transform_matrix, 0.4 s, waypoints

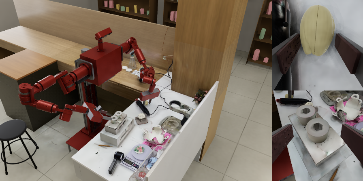R 341 -354 222, 34 74 -59, 91 -42 -1, 70. L 352 137 21, -31 17 -94, 50 87 0, 50. Camera 1216 -1296 1299, -46 68 -56, 83 56 0
right matrix: 0.256 0.906 0.337 0.341 0.528 -0.423 0.736 -0.354 0.810 -0.010 -0.587 0.222; gripper: 0.070
left matrix: -0.812 0.497 -0.306 0.352 0.466 0.868 0.173 0.137 0.351 -0.002 -0.936 0.021; gripper: 0.050

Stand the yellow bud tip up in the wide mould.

left matrix: -0.812 0.497 -0.307 0.350 0.464 0.868 0.177 0.137 0.354 0.001 -0.935 0.020; gripper: 0.030
